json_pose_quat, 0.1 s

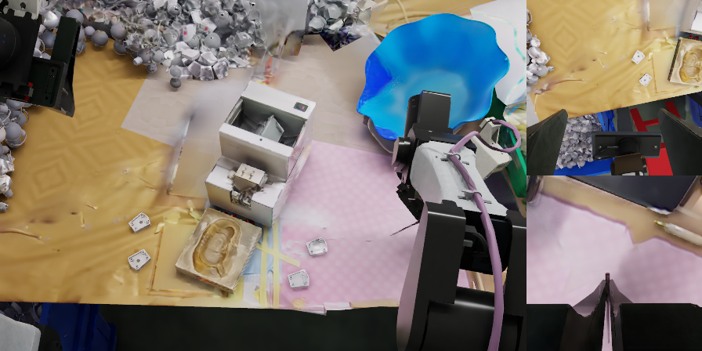R 396 -253 52, 33 -41 -85, -74 -67 4, 3. L 274 277 318, 49 0 -87, 1 -100 0, 87. Camera -63 -99 802, 52 14 -84, 26 -97 0
{"right": {"position": [0.396, -0.253, 0.052], "rotation": [0.127, 0.881, -0.386, 0.243], "gripper": 0.003}, "left": {"position": [0.274, 0.277, 0.318], "rotation": [0.001, -0.967, -0.006, -0.254], "gripper": 0.087}}

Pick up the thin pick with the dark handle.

{"right": {"position": [0.391, -0.246, 0.058], "rotation": [0.153, 0.811, -0.506, 0.252], "gripper": 0.000}}
